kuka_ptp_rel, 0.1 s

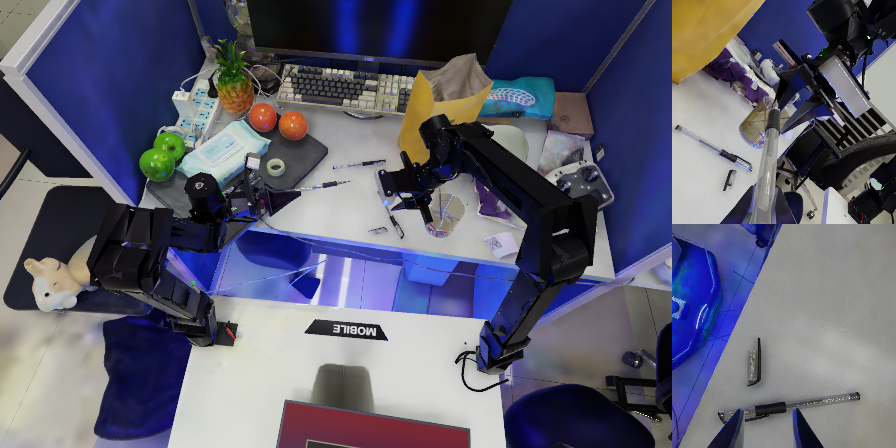R joints 24 100 80 -58 -28 -87, 303 -84 127, -5 50 -86, 93 35 14, 23. L joints -2 83 18 66 69 -40, 274 135 176, 33 -94 0, -70 -24 67, 8. Camera -176 14 894, 47 3 -88, 9 -100 1

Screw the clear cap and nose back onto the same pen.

R: PTP_REL {A1 0.82, A2 1.57, A3 0.04, A4 0.18, A5 1.68, A6 1.09}
R: GRIP(23.6)
L: PTP_REL {A1 0.00, A2 -0.12, A3 0.06, A4 -0.40, A5 -0.01, A6 -5.56}
L: GRIP(0.0)
